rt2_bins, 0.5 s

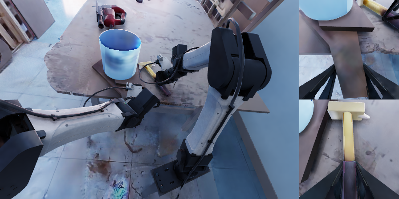R 418 -401 23, 53 11 -84, 14 -99 -4, 27. L 314 -219 12, 72 -24 -66, -33 -94 -2, 59. Camera -28 -68 522, 52 -37 -77, -37 -91 18

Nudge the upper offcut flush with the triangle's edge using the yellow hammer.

0 131 130 128 126 129 124 255 128 128 128 128 128 128 207
